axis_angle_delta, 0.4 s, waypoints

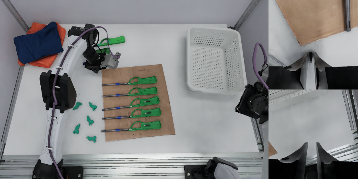R 226 -400 185, 45 -20 -87, -40 -92 0, 20. L 481 183 18, -13 -34 -93, -96 26 4, 6. Camera 10 10 870, 39 -2 -92, -1 -100 1

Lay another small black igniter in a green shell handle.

right position: 0.0 0.0 0.0; gripper: 1.8
left position: -7.6 -15.0 7.0; rotation: -0.21 -0.40 0.89 12.9; gripper: 0.0
